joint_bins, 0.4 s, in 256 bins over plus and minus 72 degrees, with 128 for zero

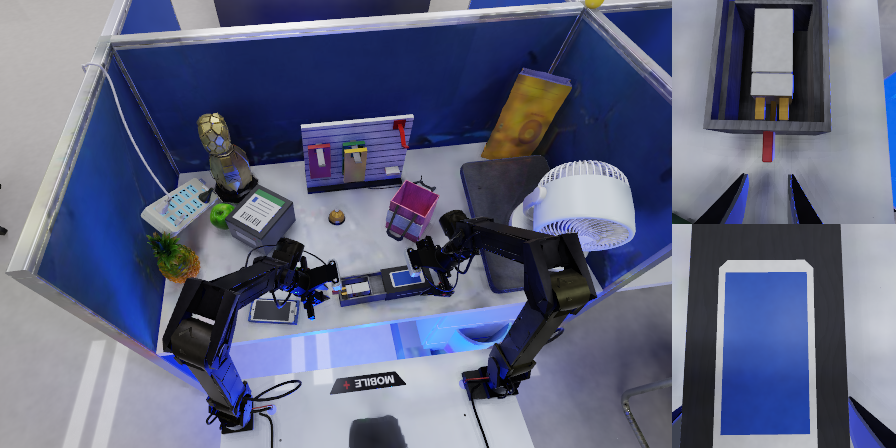R joints 7 100 53 -40 -30 -85, 277 -181 31, -2 50 -87, 100 5 1, 87. L joints -26 97 48 -20 31 56, 262 78 30, 4 -60 -80, -100 -5 -1, 25. Camera -131 96 939, 56 -7 -83, -12 -99 0

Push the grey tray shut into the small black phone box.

128 128 128 127 128 128 90 118 135 132 140 129 116 70
